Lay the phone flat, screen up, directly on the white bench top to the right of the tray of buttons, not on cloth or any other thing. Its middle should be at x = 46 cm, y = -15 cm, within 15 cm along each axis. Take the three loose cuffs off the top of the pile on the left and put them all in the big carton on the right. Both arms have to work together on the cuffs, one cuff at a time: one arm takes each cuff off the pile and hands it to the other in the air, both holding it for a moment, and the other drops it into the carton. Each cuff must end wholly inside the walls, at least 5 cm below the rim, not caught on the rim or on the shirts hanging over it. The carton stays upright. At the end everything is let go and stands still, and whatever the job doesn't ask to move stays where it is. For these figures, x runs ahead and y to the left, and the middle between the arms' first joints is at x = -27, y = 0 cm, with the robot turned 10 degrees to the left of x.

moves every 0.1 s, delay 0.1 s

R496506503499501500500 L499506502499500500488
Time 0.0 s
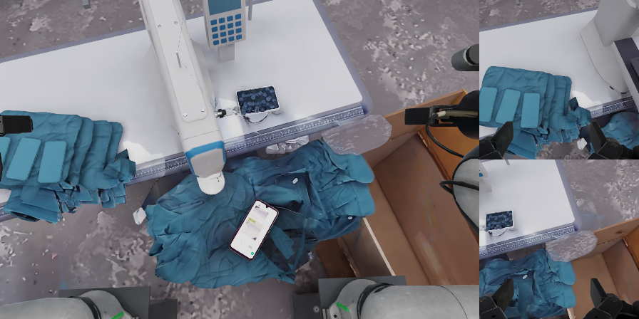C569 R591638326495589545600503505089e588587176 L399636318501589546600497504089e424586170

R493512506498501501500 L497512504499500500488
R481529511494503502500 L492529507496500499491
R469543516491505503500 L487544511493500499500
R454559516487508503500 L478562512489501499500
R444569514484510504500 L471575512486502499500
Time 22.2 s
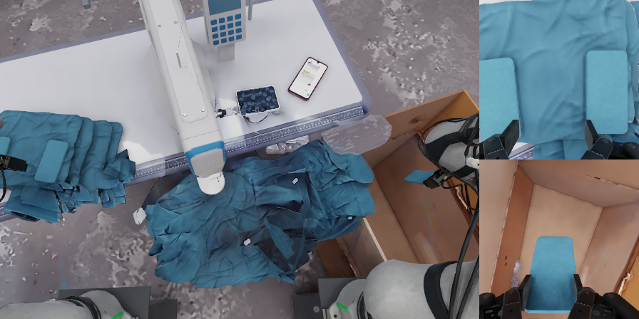C569 R647734326500600500580500560052e608573277 L356704323502598517599500485078e404561242

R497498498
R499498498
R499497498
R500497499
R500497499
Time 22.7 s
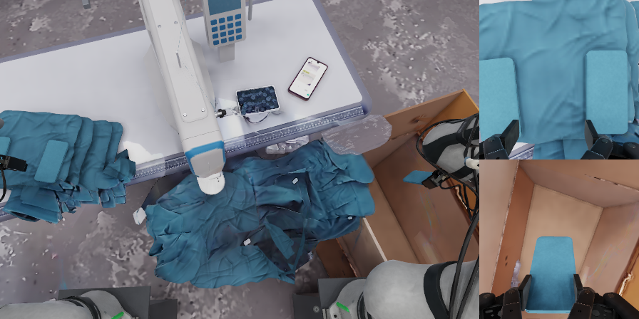C569 R647734326500600500580500560052e607573277 L356704323502598517599500485078e404561242

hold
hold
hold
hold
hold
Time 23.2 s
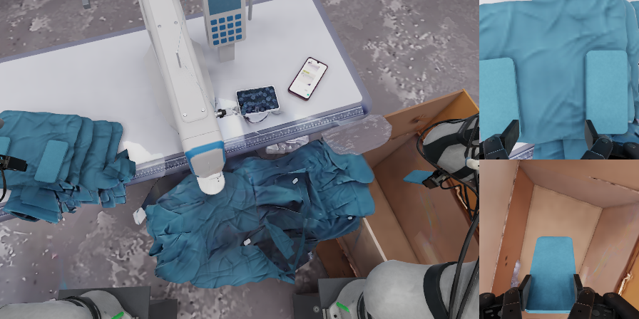C569 R646733326500600500580500560052e607573276 L356704323502598517599500485078e404561242

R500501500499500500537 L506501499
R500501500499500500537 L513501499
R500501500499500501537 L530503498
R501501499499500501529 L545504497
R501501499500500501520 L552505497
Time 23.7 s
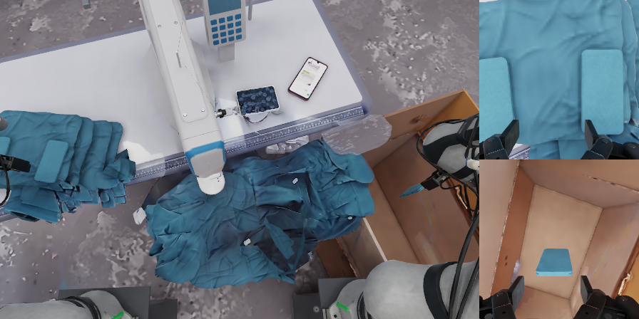C569 R646733326500600500580500561074e607573276 L360705322503599517599500485078e404560241

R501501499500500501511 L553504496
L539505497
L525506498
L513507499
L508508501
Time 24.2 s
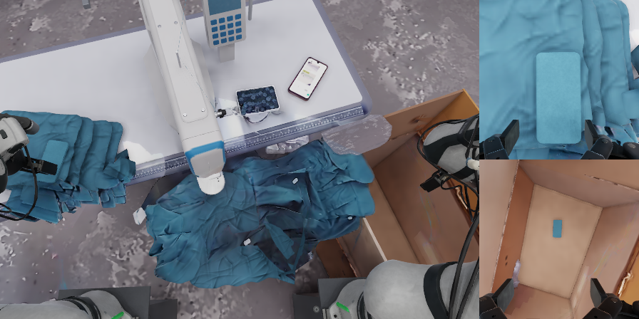C569 R647734325500600500580500560089e607573276 L374709322503599517599500484078e406560240

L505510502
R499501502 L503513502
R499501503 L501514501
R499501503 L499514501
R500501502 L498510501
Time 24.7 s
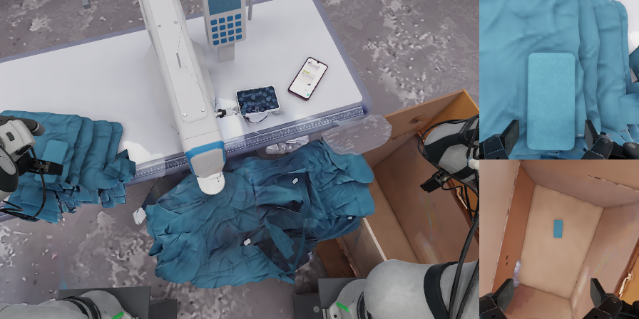C569 R647734325500600500579500561089e607573276 L376712322503598518599499486078e407560243

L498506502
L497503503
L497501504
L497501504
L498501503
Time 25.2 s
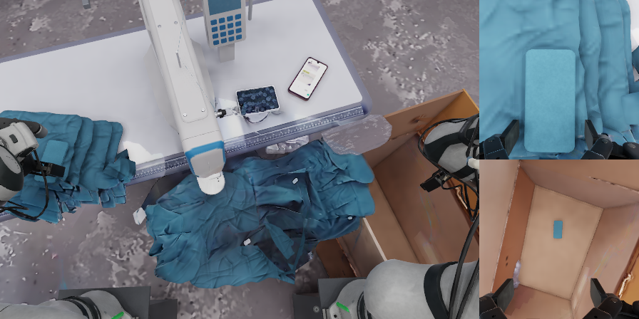C569 R647734326499600500580500561089e607573276 L376713322503598517599500486078e407561246

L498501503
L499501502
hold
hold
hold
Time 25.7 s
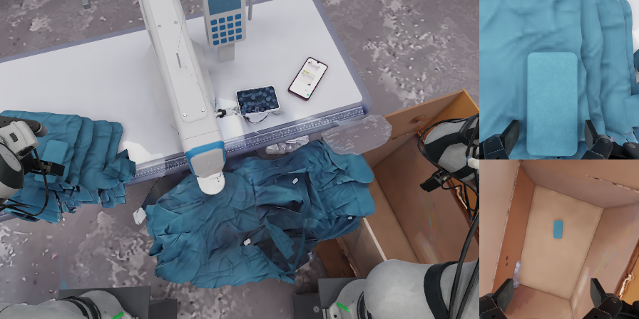C569 R647734326499600500580500561089e608573276 L375713323502599517599500485078e407561247

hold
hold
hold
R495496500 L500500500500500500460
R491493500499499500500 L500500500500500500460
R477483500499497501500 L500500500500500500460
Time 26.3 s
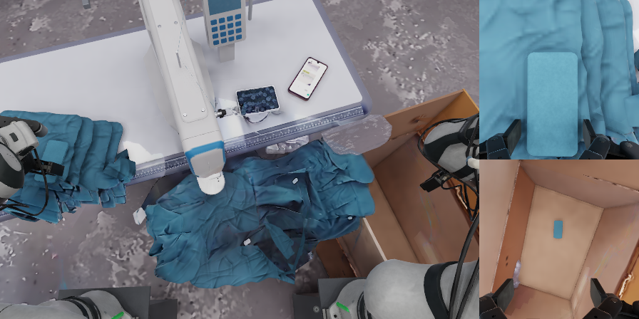C569 R647734326499600500579500561089e607573276 L375714323502599517599500485069e407561247

R465473499499495501500 L500500499500500500460
R450458499499493502500 L501501498499500500460
R439447495499492503500 L501502497499500500460
R433438492498490504500 L501494497499500500460
R432434490499489504500 L501487497499500500460
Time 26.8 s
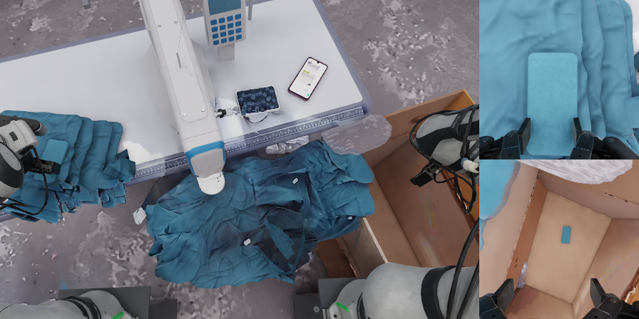C569 R634726328495600498574505567089e600568270 L375713323502598517599500485052e407561246

R433432488499488504500 L505466497500502499490
R435433487499488505500 L510446496500505497490
R436434486500488506500 L521423496502509495490
R437435487500487506500 L530407497503512494490
R439436487501485507500 L540400495504514494490
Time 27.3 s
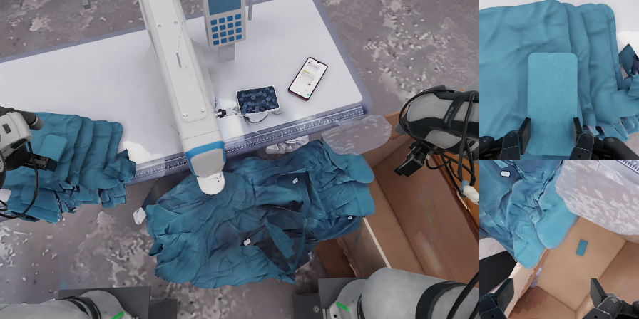C569 R610703328488599493561513578089e587560249 L378702324505599515597499477052e407560234

R440436487501485508500 L545399492504516494490
R442436488502484509500 L548404489504518495490
R443436491502484509500 L549408488504520496490
R445435493502484510500 L553414488504522496490
R445436494503484511500 L557417488504523496490
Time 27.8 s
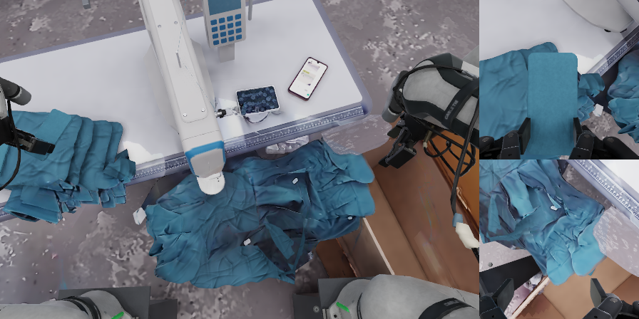C569 R588681326478597490542518589089e579560229 L395669324518597518589492456052e407564202

R446436494503484511500 L561421488505524496490
R447436494503484512500 L564423488505524495490
R448436494504484512500 L567427487505524495490
R449436495504484512500 L568430486505524496490
R450437495504485513500e514504485 L571436485505523496490
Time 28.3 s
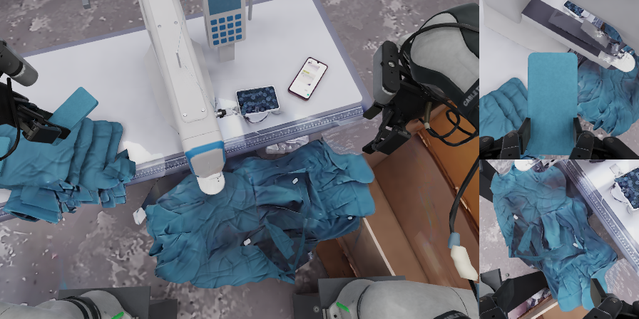C569 R566657325466593488519519596089e579561218 L419642322530594518572490431052e402571190

R451437495504485513500e516503489 L573439485505522497490
R451437495505486514500 L576446484505521497490
R452437495505486514500 L578450483505521497490
R452437495505487513500 L581459483505520497490
R452438494505488513500 L583465483505519498490
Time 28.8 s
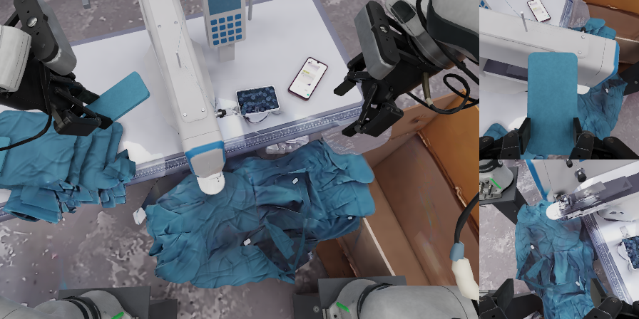C569 R546633324453587486497514599089e583562214 L449623318541590516549493413052e395572190

R450440494505489512500 L583475485505517499490
R448442493505489512500 L584482490505515499490
R445449492505490510500 L575490497505511499490
R441455491504491509500 L566496502504509499490
R443475490503494507500 L547498506503505500490
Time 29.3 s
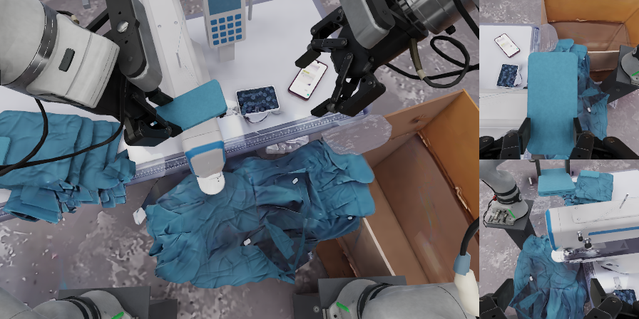C569 R522609320440579485478502598089e585562214 L482615311548587512528498404052e394569196

R446493490501496505500 L533498508502503500490
R455507493 L518496508
R461515497 L509495506
R472516500499504499500 L504494504
R480515501499505499500 L503494503
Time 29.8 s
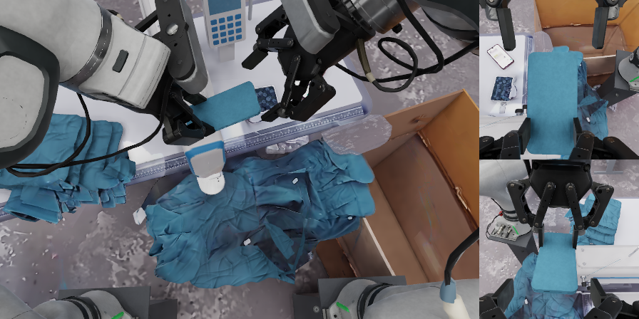C569 R505607315438576482471499596089e585562214 L490616312549587511525498403052e396567201

R490511503499505499500 L502494503
R496508505499505500500 L502495503
R499506506499505500500 L502496502
R500505506499505500500 L501498502
R500506506499505499500 L500499502
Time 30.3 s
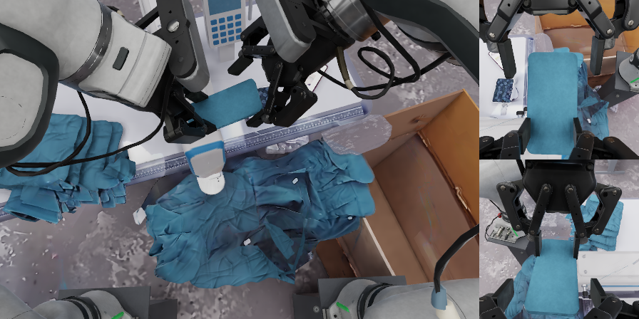C569 R501609314438576481470499596089e584562215 L490615313549586512524499403052e396567202

R501506506500505499500 L499500502
R501505504500504499500 L498501502
R501504502500503499500 L498501502
R502502500 L498500501
R502500500e506500500
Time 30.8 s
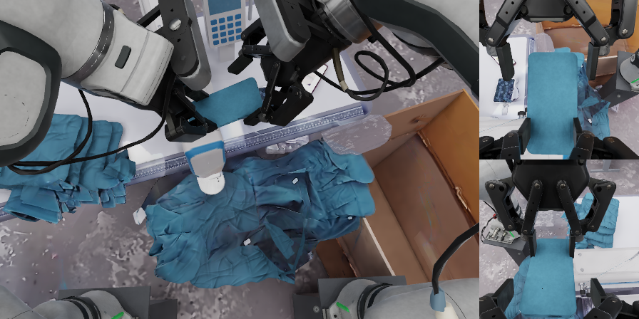C569 R501610316438576483474500597089e585562215 L491615313549586512525500403052e397566202

R503499499e506500500
R503500499
R504501499
R503501500
R502501499
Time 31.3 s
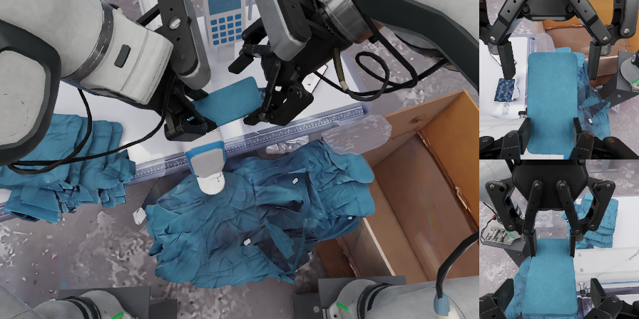C569 R501610316437576484475500597089e586562215 L490615313549586512525500403052e397566202

hold
hold
hold
hold
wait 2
R500500501500500501460
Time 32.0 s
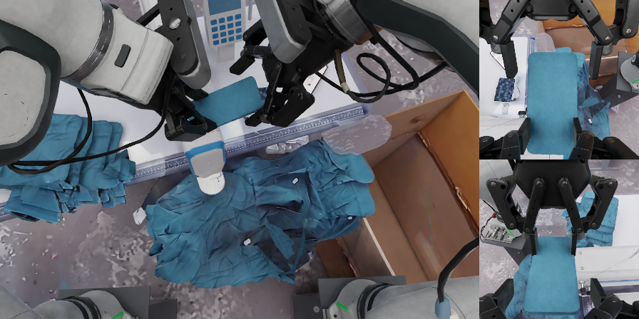C569 R501610316438577484475500597089e586562215 L490615313549586512525500403052e397566202

R500500501500500501460
R500500501500500501460
R500499500500500500460
R499499500500500500460
R499499500500500500460
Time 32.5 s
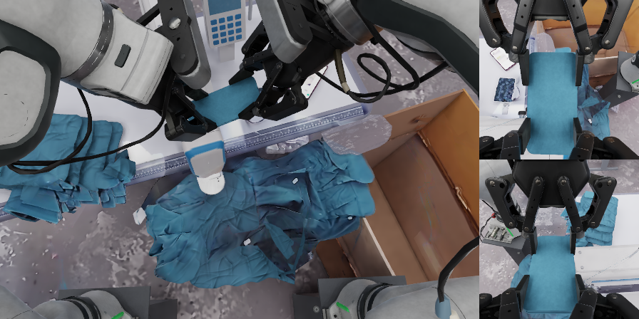C569 R501610316438577484475500597055e586562215 L490615313549586512526500403052e397566202

R499499500500500500460
R499499500500500500460
R499499500500500500460
hold
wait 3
L500500499500501500526
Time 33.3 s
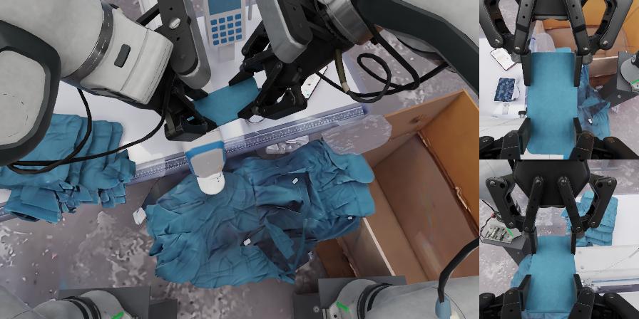C569 R501610316438577484475500597053e586562215 L490615313549586513526500403052e397566202

L500500499500501501526
L500501499500501501526
L500501499500500500518
R506497502 L494496498500500500509
R513495504 L488492497
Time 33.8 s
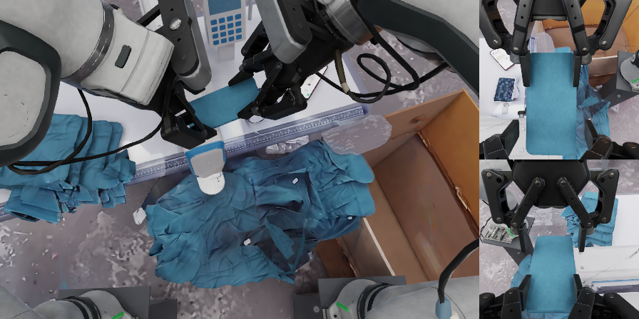C569 R501610316438577484475500597053e586562214 L490615313548587512525500403078e397567201

R533496509498501499490 L467497499499497501500
R553499513497502498490 L448503503498494502500
R571517514495504495490 L430521509496490503500
R579533514494505494490 L421537512494487503500
R580550511492507492490 L419551513493485503500
